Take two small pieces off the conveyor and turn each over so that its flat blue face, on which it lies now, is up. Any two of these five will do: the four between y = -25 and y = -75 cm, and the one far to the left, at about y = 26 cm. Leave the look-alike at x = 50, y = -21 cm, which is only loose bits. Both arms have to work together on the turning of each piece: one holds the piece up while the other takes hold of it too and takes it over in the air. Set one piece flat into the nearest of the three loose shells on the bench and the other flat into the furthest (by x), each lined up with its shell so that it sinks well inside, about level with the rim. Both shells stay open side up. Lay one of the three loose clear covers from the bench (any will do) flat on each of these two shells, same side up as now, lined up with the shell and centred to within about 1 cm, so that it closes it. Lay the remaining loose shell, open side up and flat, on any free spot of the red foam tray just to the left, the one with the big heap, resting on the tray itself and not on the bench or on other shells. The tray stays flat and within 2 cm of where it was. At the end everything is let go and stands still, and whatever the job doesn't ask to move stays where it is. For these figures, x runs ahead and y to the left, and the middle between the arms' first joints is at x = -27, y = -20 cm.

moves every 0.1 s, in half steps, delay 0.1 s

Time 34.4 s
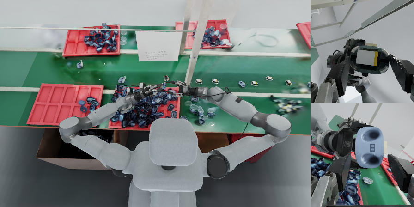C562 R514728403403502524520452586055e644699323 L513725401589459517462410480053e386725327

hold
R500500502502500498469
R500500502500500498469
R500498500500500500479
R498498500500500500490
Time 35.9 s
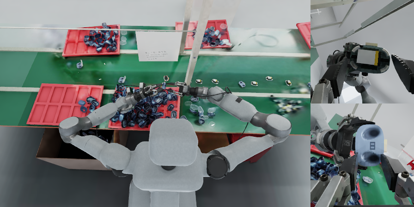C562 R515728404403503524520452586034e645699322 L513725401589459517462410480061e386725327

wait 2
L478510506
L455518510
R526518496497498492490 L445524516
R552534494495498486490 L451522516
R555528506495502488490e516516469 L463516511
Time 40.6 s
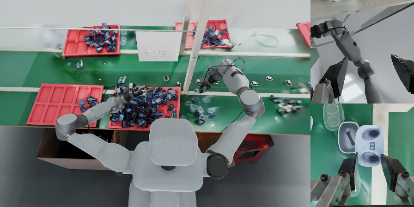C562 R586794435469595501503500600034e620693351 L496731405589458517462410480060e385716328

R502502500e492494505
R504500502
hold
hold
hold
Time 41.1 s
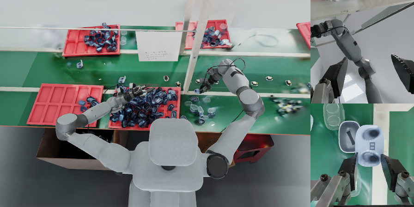C562 R587794435469595500503500600034e620692352 L496731405589459517462410480060e385716328

hold
hold
hold
R486510479
R477518462
R477518458
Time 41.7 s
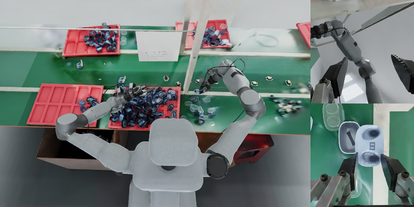C562 R586795433469595502504499600034e621691350 L496731405589459517462410480060e385715328

R482522469
R488526479
R492526479
R495524482
R495518486
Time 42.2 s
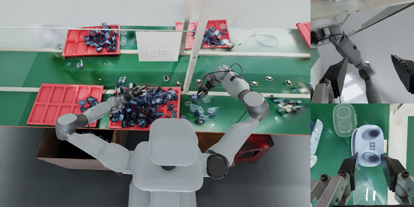C562 R582800428469595501503500600034e624691348 L496731405589459517462410480060e385715328

R497516492
R500518494
R502520496
R502518496
R500518498
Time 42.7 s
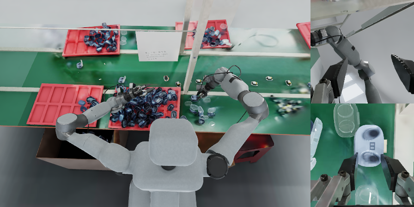C562 R582804427469595501503500600034e624692348 L496731405589459517462410480060e385715328

R500512498
R500508498
R500504498
R500504498
R500504498
R500504498
R500502498
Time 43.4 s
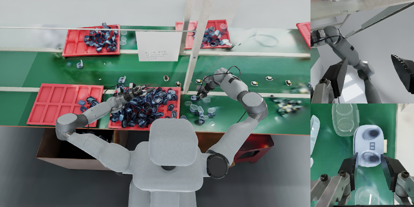C562 R582805427469595501503500600034e624693349 L496731405589459517462410480060e385715328

hold
hold
R500500498500498500514
R500500498500498500511
R500500500500500500508
hold
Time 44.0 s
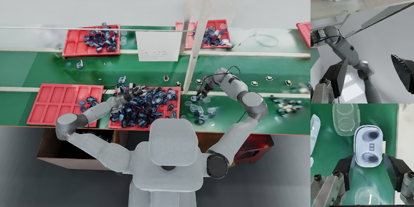C562 R582805427469595501502500600044e624693348 L496731405589459517462410480060e385715328

hold
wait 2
R500468506502506500500
R501438512502512502500
R504442528507522507500
R507468540509532509500
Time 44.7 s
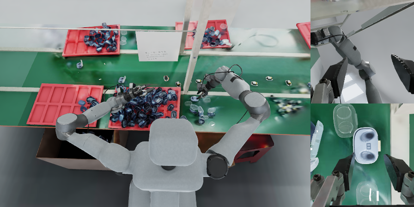C562 R582799428468595504509499600044e625691346 L496731405589459517462410480060e385715328

R511492537507536507527
R505498538507534507527
R505504536507534509518
R509504533507534509500
R509504533507534509500
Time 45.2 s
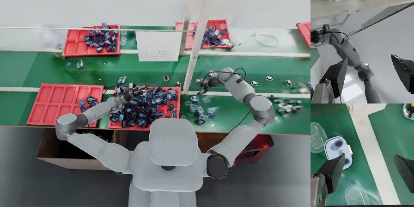C562 R585797439466592521541494591071e630693342 L496731405589459517462410480060e385715328

R507504536507536509500
R507506534507536509500
R505504534507534509500
R505504534507534507500
R505504536507534507500
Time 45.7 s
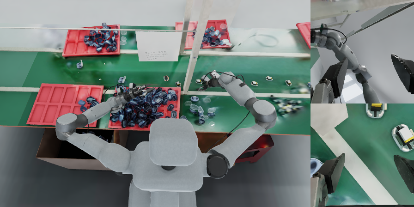C562 R588798449469587539569493572071e634697339 L496731405589459517462410480060e385715328

R505504534507534509500
R507504534507534509500e498504502
R507506534507534509500e494500506
R509506535507534507500
R502502520504518504500
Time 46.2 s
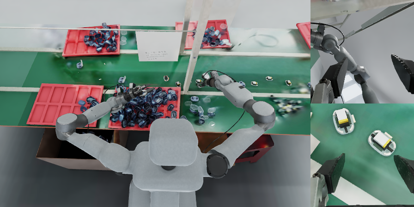C562 R591799459478582554590495544071e634700339 L496731405589459517462410480060e385715328

R499502516504514504500
R504500524504522506500
R500504520504520506500e489500513
R495500512502510504500e489490511
R503500510502508502500
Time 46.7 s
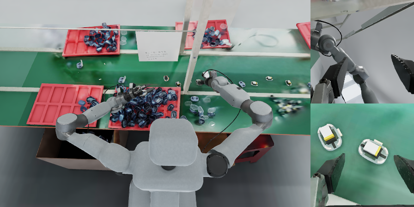C562 R591800464484579559596498528071e633702341 L496731405589459517462410480060e385715328

R507496515504512502500
R505500516502514502500
R499500516502514504500
R501500516504512504500
R503500512502508504500
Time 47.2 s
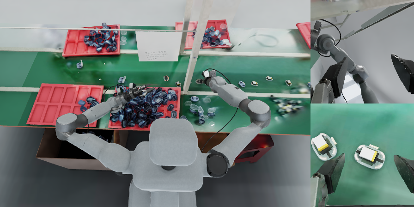C562 R592800467490577563598499517071e631703343 L496731405589459517462410480060e385715328

R500500506
R500496504
hold
hold
R500516504
R500530506500498500500
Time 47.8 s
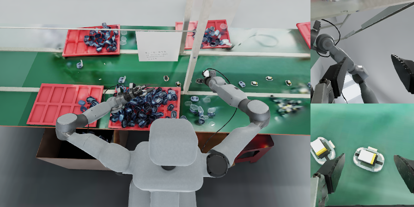C562 R592800469490577563599500515071e631704343 L496731405589459517462410480060e385715328

R502534504
R506526506
R504520504500498500500
R502516504
R504516504
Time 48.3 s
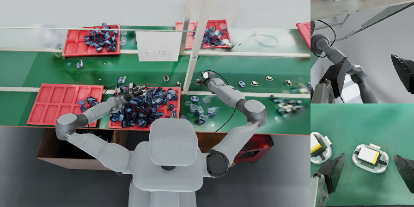C562 R592807470489577563599501517071e629707345 L496731405589459517462410480060e385715328

R500514504
R502516504
R502516504
R502510502
hold
